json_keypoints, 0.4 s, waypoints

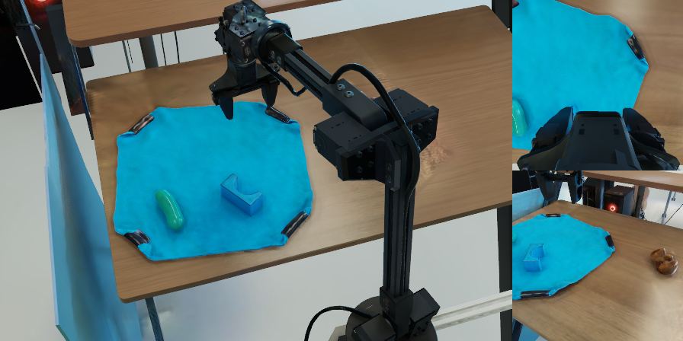R 353 91 136, 6 -6 -100, 13 -99 7, 52. Camera -214 213 733, 59 -14 -79, -23 -97 0
{"arm": {"points": [345.7, 98.2, 255.7, 348.5, 126.3, 133.7, 357.7, 55.1, 138.7]}}

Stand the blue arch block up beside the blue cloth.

{"arm": {"points": [344.6, 162.2, 216.7, 303.6, 174.2, 98.9, 336.5, 110.3, 102.9]}}
